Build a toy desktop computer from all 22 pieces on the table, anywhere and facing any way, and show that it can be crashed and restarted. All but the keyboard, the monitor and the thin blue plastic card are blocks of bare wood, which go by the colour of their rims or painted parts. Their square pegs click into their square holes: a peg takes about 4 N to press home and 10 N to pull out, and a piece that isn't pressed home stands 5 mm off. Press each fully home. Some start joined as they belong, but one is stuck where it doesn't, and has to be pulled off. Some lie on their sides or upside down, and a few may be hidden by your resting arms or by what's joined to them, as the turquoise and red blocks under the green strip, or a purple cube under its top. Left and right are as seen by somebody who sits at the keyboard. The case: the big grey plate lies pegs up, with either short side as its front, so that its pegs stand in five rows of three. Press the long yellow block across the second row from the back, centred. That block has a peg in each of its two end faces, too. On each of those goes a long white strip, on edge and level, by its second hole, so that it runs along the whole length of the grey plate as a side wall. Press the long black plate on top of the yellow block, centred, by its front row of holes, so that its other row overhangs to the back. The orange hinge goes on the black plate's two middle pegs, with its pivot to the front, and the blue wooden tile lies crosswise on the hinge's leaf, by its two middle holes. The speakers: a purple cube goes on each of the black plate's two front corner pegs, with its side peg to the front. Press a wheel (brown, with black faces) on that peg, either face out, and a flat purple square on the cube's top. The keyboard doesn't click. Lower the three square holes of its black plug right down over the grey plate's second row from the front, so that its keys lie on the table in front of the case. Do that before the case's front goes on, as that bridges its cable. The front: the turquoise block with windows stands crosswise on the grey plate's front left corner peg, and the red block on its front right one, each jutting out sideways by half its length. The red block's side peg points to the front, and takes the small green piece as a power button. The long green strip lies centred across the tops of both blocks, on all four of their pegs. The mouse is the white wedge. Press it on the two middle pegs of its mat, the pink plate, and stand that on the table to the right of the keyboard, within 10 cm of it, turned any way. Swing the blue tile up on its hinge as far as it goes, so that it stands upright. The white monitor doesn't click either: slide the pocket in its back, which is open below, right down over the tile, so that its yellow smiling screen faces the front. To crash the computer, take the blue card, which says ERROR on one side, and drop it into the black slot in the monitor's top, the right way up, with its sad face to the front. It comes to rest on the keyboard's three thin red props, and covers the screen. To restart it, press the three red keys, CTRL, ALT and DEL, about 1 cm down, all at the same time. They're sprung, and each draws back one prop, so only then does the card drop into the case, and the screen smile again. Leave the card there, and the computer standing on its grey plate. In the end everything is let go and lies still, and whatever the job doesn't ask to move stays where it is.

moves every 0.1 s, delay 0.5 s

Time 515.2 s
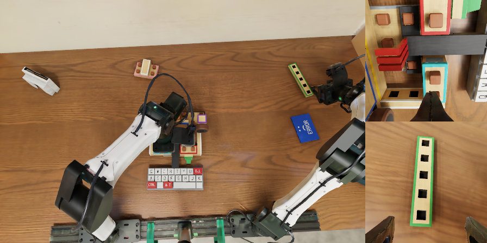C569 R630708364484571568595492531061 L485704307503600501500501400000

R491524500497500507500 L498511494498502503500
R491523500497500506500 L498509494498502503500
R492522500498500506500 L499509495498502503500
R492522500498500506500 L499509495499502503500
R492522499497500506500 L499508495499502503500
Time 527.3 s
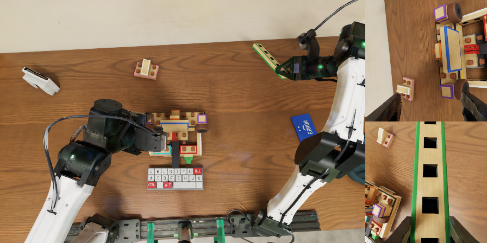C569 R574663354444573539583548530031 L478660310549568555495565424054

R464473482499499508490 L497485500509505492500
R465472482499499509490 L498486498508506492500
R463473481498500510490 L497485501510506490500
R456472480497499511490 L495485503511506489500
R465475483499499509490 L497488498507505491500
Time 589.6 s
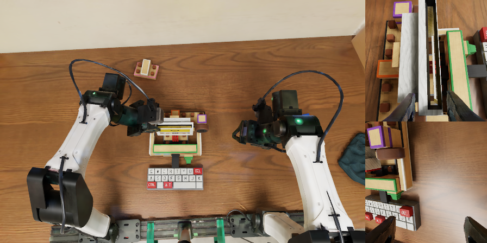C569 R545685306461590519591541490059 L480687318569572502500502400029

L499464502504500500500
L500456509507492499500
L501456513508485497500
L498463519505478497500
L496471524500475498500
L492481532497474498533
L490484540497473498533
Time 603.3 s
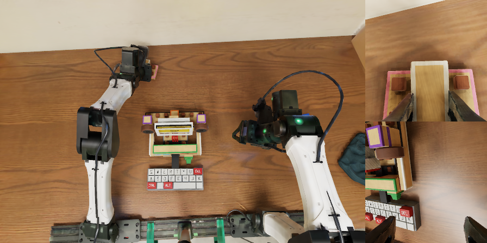C569 R545685306461590518590541490059 L460718396513570570598501480031

R503496502500501499500 L517422515513507498490
R503497502 L516428512512506498490
R502497502 L514430514514504498490
R503496502 L519433511511507499490
R504495501500502499500 L524425504510510499490
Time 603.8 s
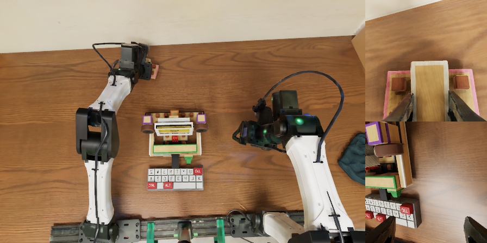C569 R545684305461590517590541489059 L461715396515573567597501477031

R504495502 L522428507512509498490
R505495502 L524434497511511498490
R506494501500502498500 L525431490509512499490
R506495502 L520430494510510499490
R505495503 L515426501514506498490
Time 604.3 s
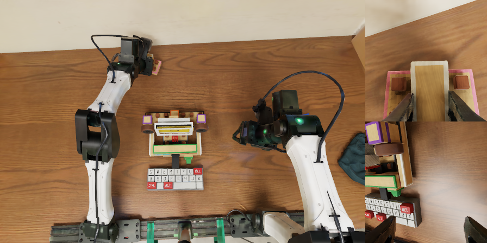C569 R545684305461591516590541489059 L464706397520572566596501471031

R505496503 L509427505515503497490
R504497502 L506431505514501497490
R505496501 L513427494513505497490
R505496501 L513429494513504497490
R506495501 L520425484512507497490
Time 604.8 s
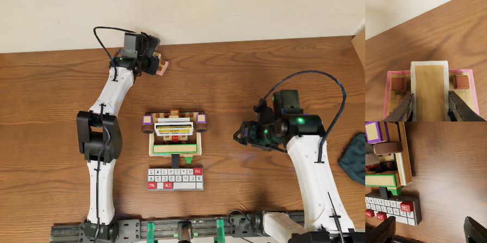C569 R545684304461591516591541488059 L472703394528574561591500458031

R507494501500502499500 L525427476511509498490
R506494501 L520436480510508498490
R507494501 L522439475509508498490
R507494500 L522443470508508498490
R508493500501501498500 L525442464508509498490
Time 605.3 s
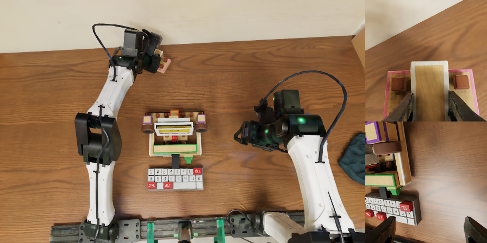C569 R546683304462591516591540487059 L474697393532572562589500454031

R506493501 L521443473509507498490
R507493501 L522443472509507497490
R509493500501500498500 L521447469508507497490
R510492499 L524448463508508497490
R508493501 L520449472508506497490
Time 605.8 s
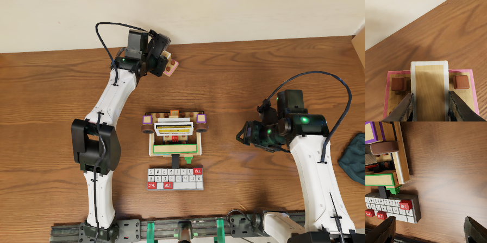C569 R547683303462591515590540484059 L483690384538571559584501445031

R508494500 L521449472509506497490
R509494499501500498500 L520451469509506497490
R510493498 L523453462508507497490
R508493500 L519452472509505496490
R509493500 L519452472509505496490
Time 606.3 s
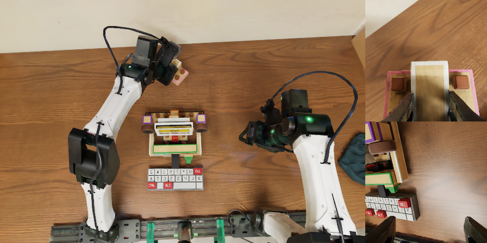C569 R549681303463592515590540483059 L492685372544571555578501437031

R509493499501500498500 L519455470508505496490
R510493498 L523457463508506496490
R508494500 L518458472508505496490
R509495499 L517458472508504495490
R510495498 L517460470508504495490
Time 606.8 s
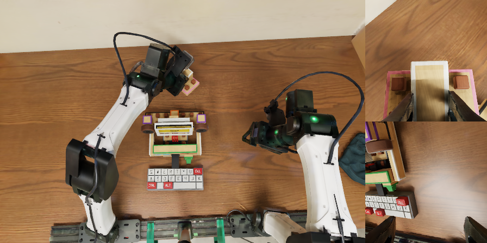C569 R551681301463592514590539482059 L501681361549571551572501430031

R511494498501500498500 L521461463507505495490
R508494499 L517460472507503495490
R508494499 L516460473507502495490
R509495498 L515463471507502495490
R511495497 L519465464506504495490
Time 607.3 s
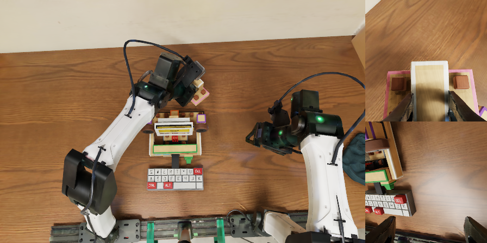C569 R554680300464592514590539480059 L510680349554570546565501424031

R509494499 L514464473506502495490
R508494499501499498500 L513469475506502495490
R509494498 L513475473505502496490
R510495498 L517481466504503497490
R509496499 L515477472504502496490
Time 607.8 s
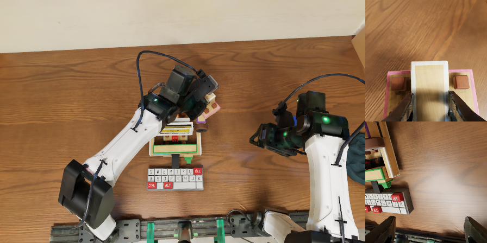C569 R557679299464592513590538479059 L519679336558570541557501418031

R509497499 L512477475504502496490
R509497498501500498500 L511477477505502495490
R509497498 L513479473505503496490
R509497497 L515480470504504496490
R510497496500499498500 L515479468504505495490
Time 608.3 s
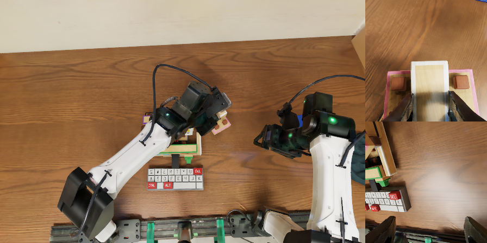C569 R559679298464593513590538478059 L528682323560572534549500413031

R510497496 L515478466505506494490
R511497497500499498500 L515477464505506494490
R509497499 L511474475505504494490
R509498499 L509477475505505493490
R510498498500500498500 L508481473505507493490
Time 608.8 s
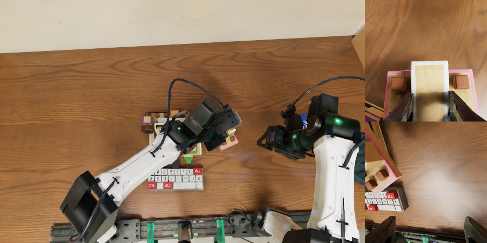C569 R562679297465593513590537477059 L534687311561574527541499409031

R511499496 L509487465504510494490
R509499497 L508482473504508494490
R509499497499499498500 L504486475504511493490
R510499496 L501491475504514492490
R511499497499500498500 L499495472504516493490
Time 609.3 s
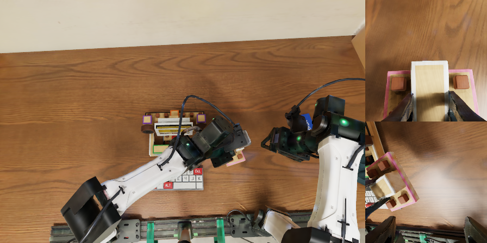C569 R564678295466593513590537476059 L540691298564574520530499405031

R511500497 L495500475504518493490
R511500497499500498500 L493503481504520493490
R510500496 L491502486503518494490
R510501496498500498500 L491505492503519494490
R509501497 L490509499503518494490
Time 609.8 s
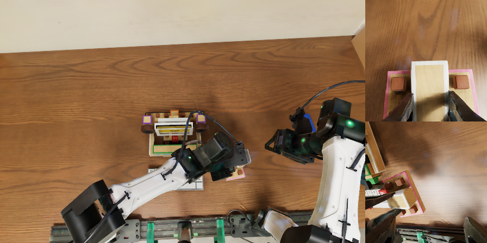C569 R567678294466593512590536474059 L541700287566574510517499401031

R508501497 L490513502502518495490
R507500498499500499500 L494504501502513495490
R505500498 L499499501503510494490
R505500498498500499500 L502497501503506494490
R504500498 L501501503502504496490
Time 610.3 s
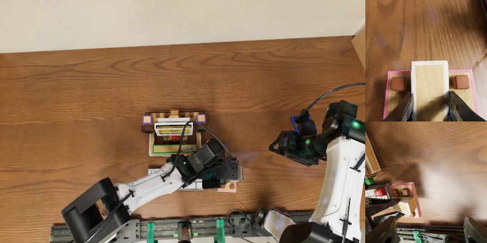C569 R570679293468594511590534472059 L537709279568573494493499400031

R505500499 L500501504501503497490
R505500499499501498500 L501498505501502497490
R504500499 L502497505501501496490
R504500499 L501499505501501497490
R504500499499501499500 L499502504
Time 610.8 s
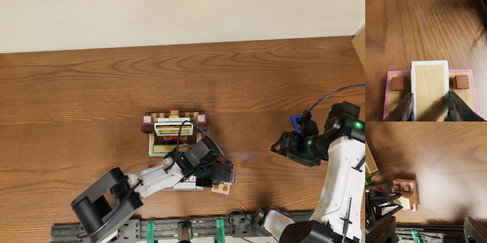C569 R572679292468594511590533471059 L534716278568572485479499402031

R504500499 L498503504
R504500499 L498503504
R503500499 L497502504
R503499500 L497502504
R503500500 L497502504
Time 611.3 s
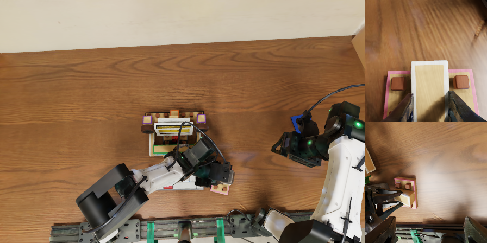C569 R572680292469595510590533471059 L534718278569570483475500403031

R503499500 L497502503
R503499500 L497503504
R503499500 L497502504
R503500500 L497502504
R503499500 L497502504
R503499500 L497502504
R503499500 L497502504
R503499500 L497502504
R502499500 L497502504
R502499500 L497502504
L497502504
L497502504
L497502504
L497503504
L497502504
L497502504
